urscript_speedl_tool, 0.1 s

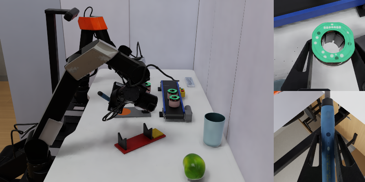R -98 453 958, -40 51 76, -20 76 -61, 15. L 40 493 1180, 76 59 -25, -31 0 -95, 43. Camera 573, 0 40 92, 100 0 0

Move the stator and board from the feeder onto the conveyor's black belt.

speedl(in_tool([0.000, 0.000, 0.000, 0.00, 0.00, 0.00]), a=5) # right
rq_move(255) # right
speedl(in_tool([0.031, -0.080, 0.043, 0.06, 0.02, -0.05]), a=5) # left
rq_move(168) # left
